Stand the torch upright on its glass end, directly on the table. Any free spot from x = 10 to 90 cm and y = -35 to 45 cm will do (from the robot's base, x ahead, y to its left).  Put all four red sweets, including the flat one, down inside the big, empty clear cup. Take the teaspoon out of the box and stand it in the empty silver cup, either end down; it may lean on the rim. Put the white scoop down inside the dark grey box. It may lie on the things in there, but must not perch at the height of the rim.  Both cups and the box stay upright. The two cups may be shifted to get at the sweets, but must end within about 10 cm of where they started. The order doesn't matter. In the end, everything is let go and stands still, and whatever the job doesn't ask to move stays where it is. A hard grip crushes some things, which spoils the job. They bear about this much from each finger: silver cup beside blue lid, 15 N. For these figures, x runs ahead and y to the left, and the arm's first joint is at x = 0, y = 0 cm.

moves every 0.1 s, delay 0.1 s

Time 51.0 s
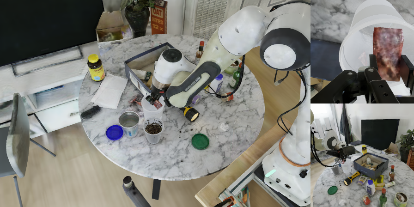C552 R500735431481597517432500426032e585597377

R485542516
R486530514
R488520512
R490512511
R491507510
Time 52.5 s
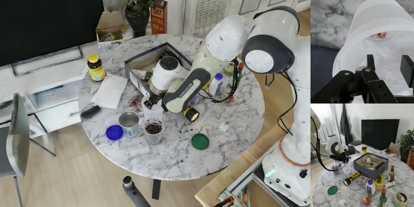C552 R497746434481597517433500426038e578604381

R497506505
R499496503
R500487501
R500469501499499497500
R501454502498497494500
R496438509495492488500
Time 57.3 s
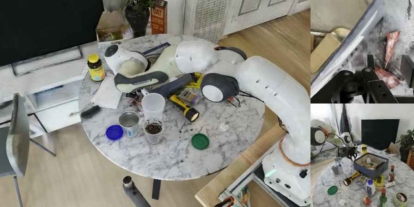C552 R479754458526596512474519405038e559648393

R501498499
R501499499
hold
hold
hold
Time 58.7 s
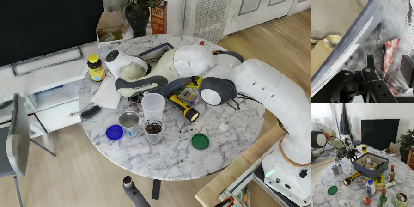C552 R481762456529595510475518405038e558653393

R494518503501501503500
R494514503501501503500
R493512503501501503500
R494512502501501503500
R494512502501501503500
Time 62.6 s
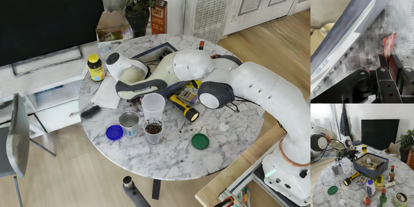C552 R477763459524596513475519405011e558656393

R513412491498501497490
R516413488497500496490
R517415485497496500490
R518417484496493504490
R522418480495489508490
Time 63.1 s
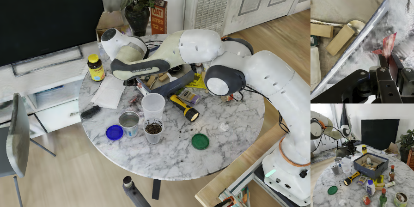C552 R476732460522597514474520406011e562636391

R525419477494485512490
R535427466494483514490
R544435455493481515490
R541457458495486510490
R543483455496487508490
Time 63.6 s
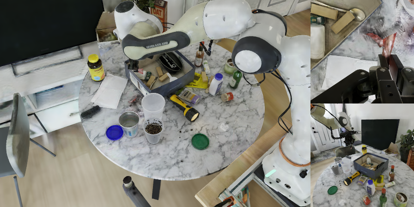C552 R480705455503599511486511402011e576609387

R541506455496487508490
R541520453496485510490
R534516463497488507490
R532519467497489507490
R527520469497488508490
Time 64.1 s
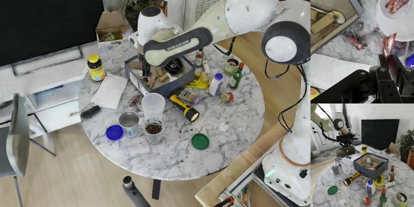C552 R491708444491599506497506400011e589596381

R523523470497487508490
R521521474498488507490
R517518478498489506490
R512514481498490505490
R509510484499491505490
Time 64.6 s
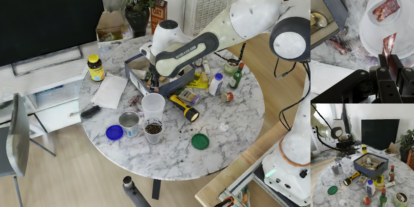C552 R498719438481598500506502400011e593594381

R506507486499492504490
R504506487499493504490
R503505488499493503490
R502505489499493503490
R501505490500493503490
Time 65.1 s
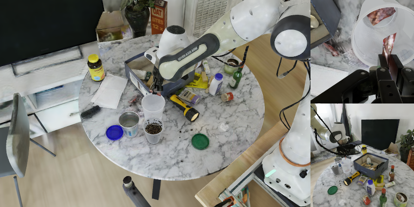C552 R500723436477597498511500401011e594594382

R500506490500493503490
R499505490500494502490
R498502491499495502490
R497500492500495501490
R497498493500496501490
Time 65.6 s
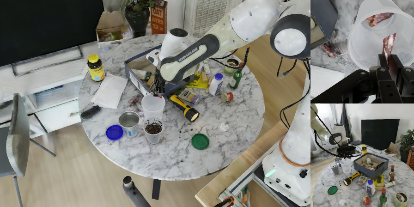C552 R501726435475597496513500401011e594594383

R497498493500496501490
R497498493500496501490
R497498493500496501490
R497498493500496501490
R497498493500496501490
R498498494500496501490
R499498496
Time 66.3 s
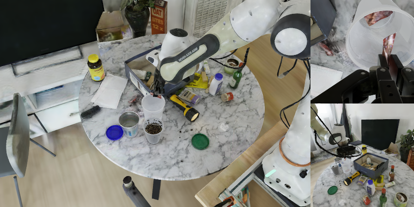C552 R500726434475597496515500401011e594594383

R500499498
hold
hold
hold
hold
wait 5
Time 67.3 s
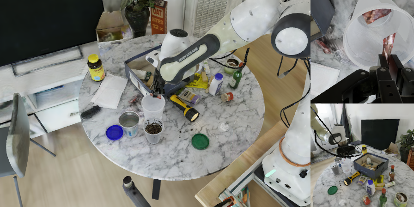C552 R500726433474597495517500401011e594594384

hold
R498513499
R496528499
R495530499
R491540499
R488545500
R485547500
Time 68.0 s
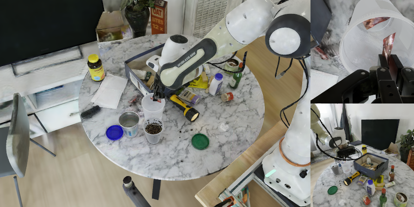C552 R500733432474596495516499401010e592597387

R482546501
R481544503
R484531506
R487520508
R490510508
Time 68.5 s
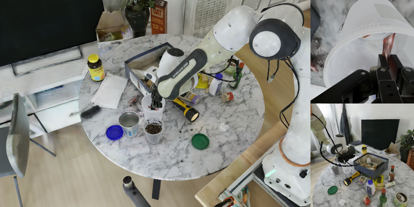C552 R497747430473596494517498401010e586605393

R492505508
R493504507502500499514
R494504506502500498512
R495505505502500498511
R495505505
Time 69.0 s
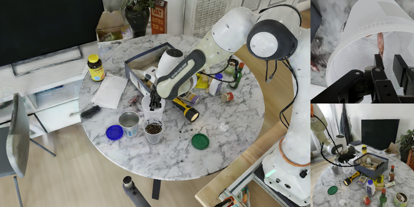C552 R496748431473596494517499401021e585606393

R495505505
R496505505
R496505506
R495505504
R496504503
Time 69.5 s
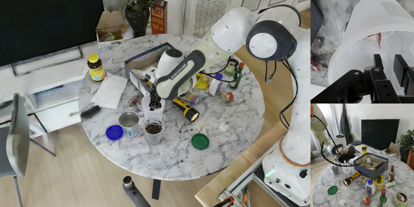C552 R496748432473596495517500402021e584606393

R496504503
R496504503
R496504503
R499496503500501499505
R501487503500501499505
R503471503500498497508
R505457503501495495500
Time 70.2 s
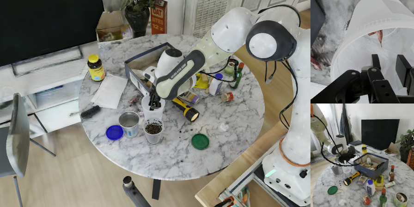C552 R496747432473596496518500402027e585605392

R502441504501489490508
R498430506502485487500
R484432513504482485508
R471440518505481485500
R463468522506482486508
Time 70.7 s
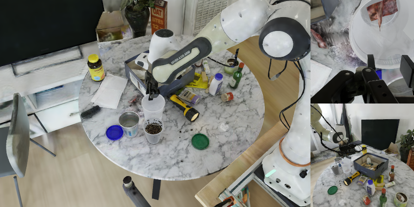C552 R493726434484599495535501406039e588599387

R460494526505484487505
R460514528504486488500
R462531529504486488500
R463539530505486489500
R464541530506486489500
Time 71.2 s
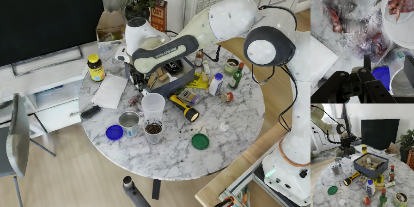C552 R480721441497600499553501415045e579608389

R467543529506485489500
R470544528507485490500
R473544527507485490500
R478546526508486490500
R482545524508486491500
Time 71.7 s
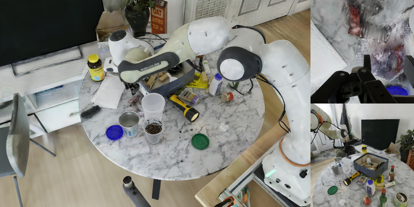C552 R470736448507600507568500426045e567627393

R485542522508488492500
R488534519507490493500
R492528517506491494500
R495522515506493495500
R498518513505494495500
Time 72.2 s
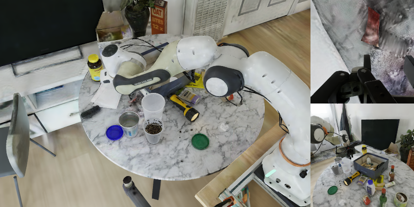C552 R466750452512598515577500437045e560644393

R499514512505495495500
R500512510504496496500
R500511509504496496500
R501510508504496496500
R501510508504496496500
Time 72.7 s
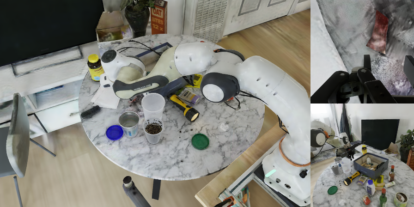C552 R466755455513597518581500441045e558650392

R501510508504497496500
R500508507504498497500
R500505507503498497500
R500503506503499497500
R501501506503499498500
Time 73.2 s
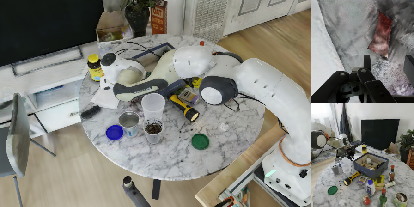C552 R466758455514597520582500443045e558652392

R502501506503499497500
R502501505503499497500
R502501505503500497500
R502501505502500498500
R502501505502500498500
R502501505502500498500
R502501505502500498500
R502501505502500498500
R502501504502500498500
R501501502
hold
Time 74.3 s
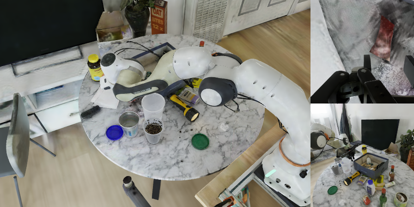C552 R466758457514597522583500444045e558654392

hold
hold
hold
hold
hold
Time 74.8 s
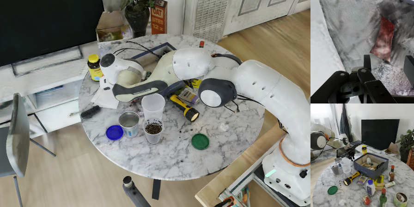C552 R466758457515596522583500444045e557654392

hold
hold
R504512504500502500500
R508521508500504500500
R509527509500505500500
R508527509500505501500
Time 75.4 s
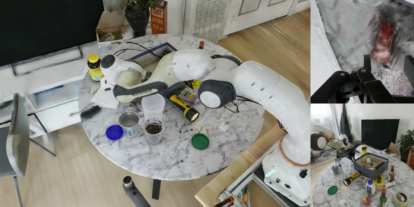C552 R467761458517596523582499443045e557656392

R505524508499505501500
R503518507499504502500
R501514507499504503500
R501511506499503503500
R500510505499503503500
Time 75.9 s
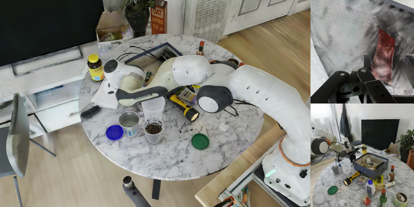C552 R470769460519596523581498442045e558663393

R500510505499503503500
R500510504499503503500
R499510504499503503500
R499508503499503503500
R498505503499502503500
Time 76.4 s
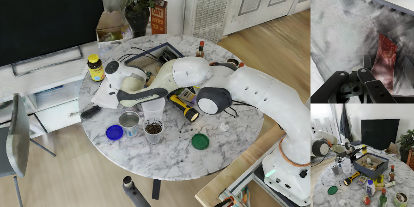C552 R471772461519596523581498441045e558666393

R498504502499502503500
R499504501499502503500
R499504501499502502500
R499504501499502502500
R499504501499502502500
R499504501499502502500
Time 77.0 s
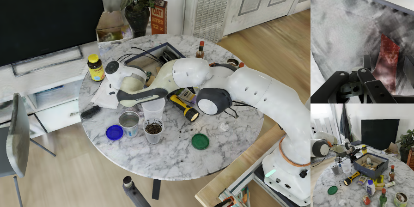C552 R471772462518596523581499441045e558667393

R500504500499502502500
R500504500498502502500
R500504500498502502500
R500504500498502502500
R500504499498502502500
R500504499498502502500
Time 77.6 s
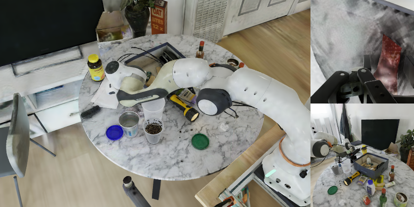C552 R471772462518596523581499441045e558667393

R500504499498502502500
R500502499498502502500
R501499499498502502500
R501499499498502502500
R501499499498502502500
R500499498498502502460
R500499498498502502460
R500500497498502502460
R501501497498502501469
R501501496498502501478
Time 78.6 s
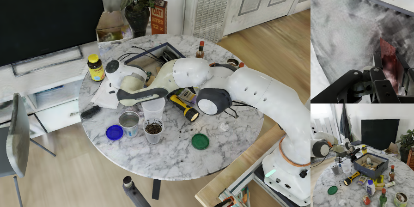C552 R470771463517596523580500440023e558667393

R501502496498502501478
R502502496498502501478
R502502496
R502502496
R502502496
R502502496
R502493496
R502484496
R502467495496500502490
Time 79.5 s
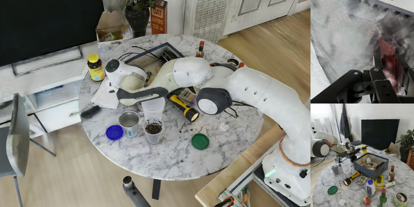C552 R471771463517596522579500439022e559666394

R501451495494500504490
R504435492491499507490
R509426489488499508490
R518423482487497509490
R525424476486496509490
